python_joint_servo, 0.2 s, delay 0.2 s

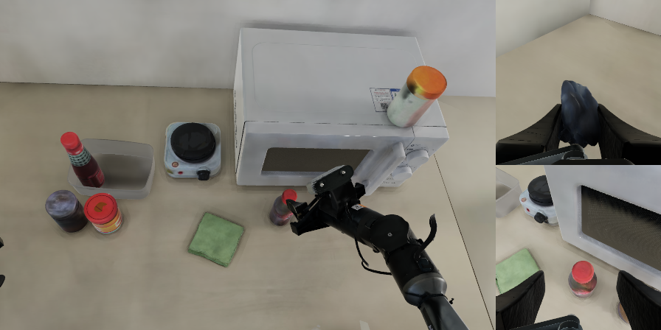R joints 0 67 -36 52 28 -67, 304 -206 196, 63 38 -68, 50 -87 -3, 69. L joints 34 69 -8 -1 -26 0, 234 463 139, 70 50 -50, 58 -81 0, 28. Camera 0 -4 881, 48 -11 -87, -5 -99 10
right.servo_j([-0.002, 1.178, -0.626, 0.904, 0.489, -1.164])
right.gripper.move(0.069)
left.servo_j([0.587, 1.206, -0.146, -0.015, -0.447, -0.007])
left.gripper.move(0.028)

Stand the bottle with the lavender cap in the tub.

right.servo_j([-0.331, 1.143, -0.567, 1.033, 0.633, -1.435])
left.gripper.move(0.000)
